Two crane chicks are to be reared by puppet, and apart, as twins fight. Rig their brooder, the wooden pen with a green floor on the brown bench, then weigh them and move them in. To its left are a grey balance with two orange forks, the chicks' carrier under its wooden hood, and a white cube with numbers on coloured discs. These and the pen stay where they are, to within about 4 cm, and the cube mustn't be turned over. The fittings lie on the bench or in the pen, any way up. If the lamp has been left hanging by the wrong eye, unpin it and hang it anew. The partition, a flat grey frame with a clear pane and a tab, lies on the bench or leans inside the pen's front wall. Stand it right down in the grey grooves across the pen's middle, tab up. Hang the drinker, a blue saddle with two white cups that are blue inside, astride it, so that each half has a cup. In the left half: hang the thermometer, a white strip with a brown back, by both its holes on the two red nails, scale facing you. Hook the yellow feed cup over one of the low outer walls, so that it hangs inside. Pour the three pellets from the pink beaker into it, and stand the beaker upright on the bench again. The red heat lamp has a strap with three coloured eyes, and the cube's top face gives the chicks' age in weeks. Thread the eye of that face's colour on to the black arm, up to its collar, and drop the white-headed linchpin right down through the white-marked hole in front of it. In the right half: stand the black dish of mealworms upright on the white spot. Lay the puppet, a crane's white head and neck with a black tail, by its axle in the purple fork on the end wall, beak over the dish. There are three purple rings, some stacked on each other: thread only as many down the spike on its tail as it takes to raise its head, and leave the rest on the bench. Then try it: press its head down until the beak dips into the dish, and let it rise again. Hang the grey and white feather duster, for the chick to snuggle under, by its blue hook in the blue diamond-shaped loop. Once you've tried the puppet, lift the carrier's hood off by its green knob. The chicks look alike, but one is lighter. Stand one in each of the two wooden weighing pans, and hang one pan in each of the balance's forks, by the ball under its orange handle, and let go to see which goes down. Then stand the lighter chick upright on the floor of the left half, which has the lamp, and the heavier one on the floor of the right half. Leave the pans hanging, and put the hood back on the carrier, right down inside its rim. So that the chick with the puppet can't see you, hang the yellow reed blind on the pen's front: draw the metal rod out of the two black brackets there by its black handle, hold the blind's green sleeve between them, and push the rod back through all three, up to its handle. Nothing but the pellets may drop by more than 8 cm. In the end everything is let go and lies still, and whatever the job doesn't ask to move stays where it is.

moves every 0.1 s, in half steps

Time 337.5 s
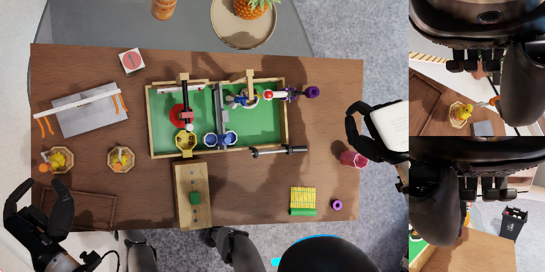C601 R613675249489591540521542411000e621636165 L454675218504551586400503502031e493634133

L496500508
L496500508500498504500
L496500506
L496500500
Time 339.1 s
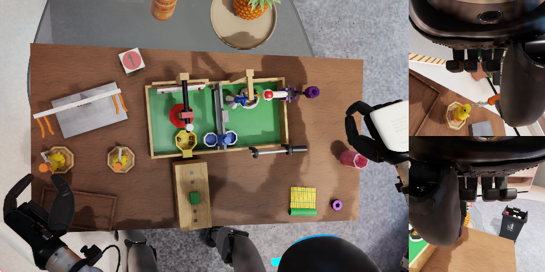C601 R613675249489591540521542411000e621636165 L454676220502551586400501502031e493636135

L501508516
L501512516
L500514508
L500514508
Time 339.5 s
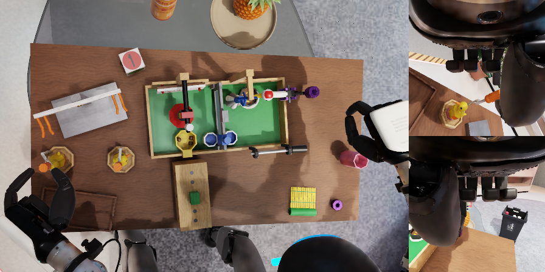C601 R613675249489591540521542411000e621636165 L454676223502550587400501501031e492637137

L501514510
L501514514
L503514514
L502512510
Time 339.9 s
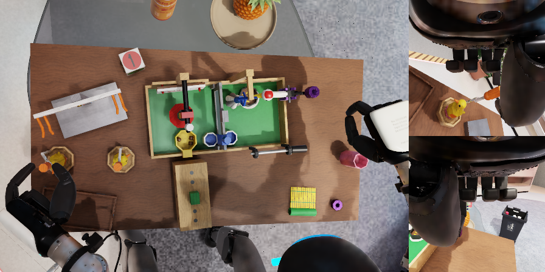C601 R613675249489591540521542411000e621636165 L454678225502550587400501501031e492639139

L500508504
L500506502
L502504502500502500473
L502504502500502500473
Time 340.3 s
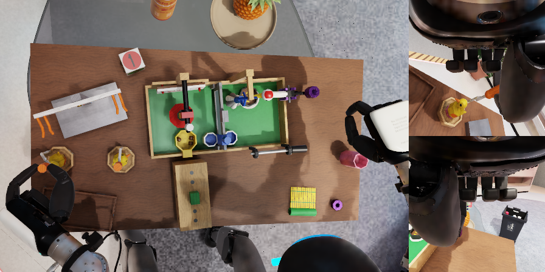C601 R613675249489591540521542411000e621636165 L454678225501550586400501501014e492639139

L502502502500502500491
L502502502500502500491
L502502502500502498491
hold
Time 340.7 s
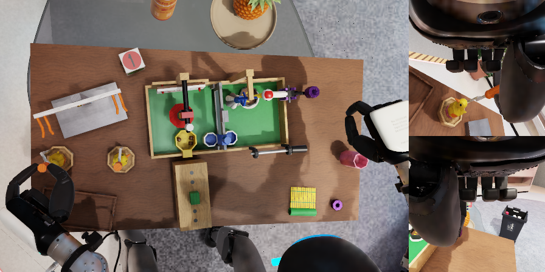C601 R613675249489591540521542411000e621636165 L454679226502550586400501502014e491639139

hold
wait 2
L502492500
L502484500
L502468500
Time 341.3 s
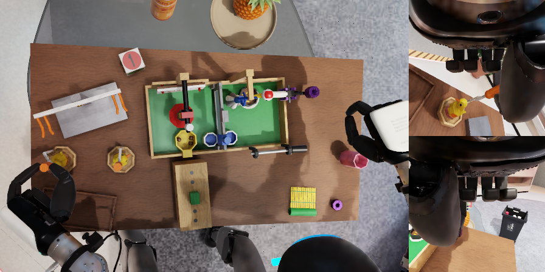C601 R613675249489591540521542411000e621636165 L455678226504551586400503503014e491638139

L496452500
L501442514502504504491
L507440526502510504491
L510452534502516504491
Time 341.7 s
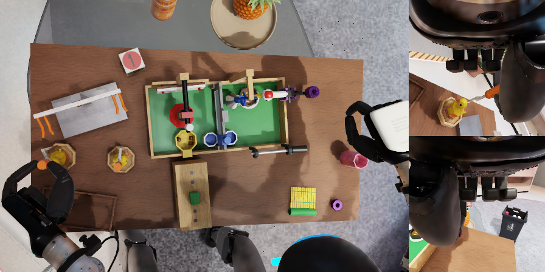C601 R613675249489591540521542411000e621636165 L456670229508551586400502508014e488637140

L512466533502516502491
L507476530502514502491
L503480524502510502491
L499484518502506502491
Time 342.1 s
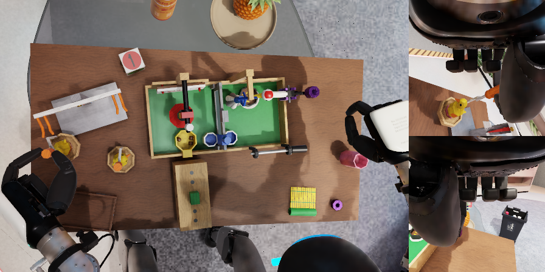C601 R613675249489591540521542411000e621636165 L459666234516550585402502518014e484636143

L495488514
L493490514500502504491
L491490514
L491488516502502504491
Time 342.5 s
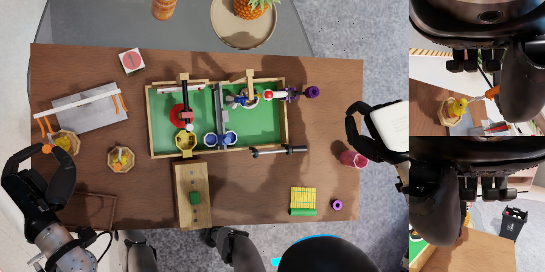C601 R613675249489591540521542411000e621636165 L459666236518551584402502520014e482636145

L489490517
L489490513
L490488508
L490490502
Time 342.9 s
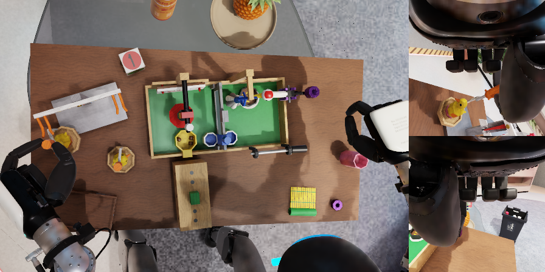C601 R613675249489591540521542411000e621636165 L459666238519551584402502521014e481636146

L490490502
L490490502
L490490502
L492490502
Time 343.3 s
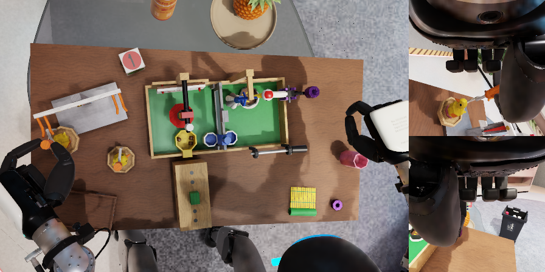C601 R613675249489591540521542411000e621636165 L458665238519551584402502520014e481636146

L494492502
L496494502
hold
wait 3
L501500510
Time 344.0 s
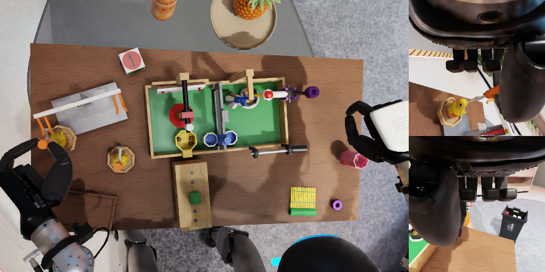C601 R613675249489591540521542411000e621636165 L458664238518551584402501520014e481636147

L501500520500498502491
L497502522
L495510516
L493512514
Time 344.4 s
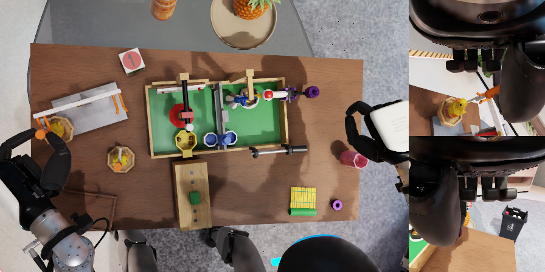C601 R613675249489591540521542411000e621636165 L457663243516550585402499519014e480638151

L493512516
L495516514
L497520512
L500524506
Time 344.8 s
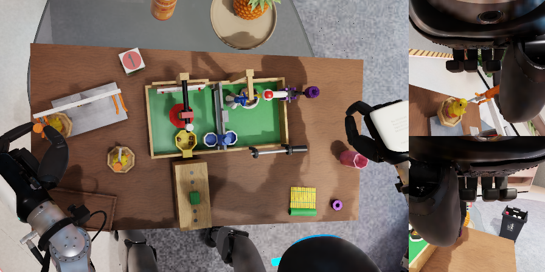C601 R613675249489591540521542411000e621636165 L456665245516550585402500519015e479638154

L500522504
L502518502
L502518502
L502520500
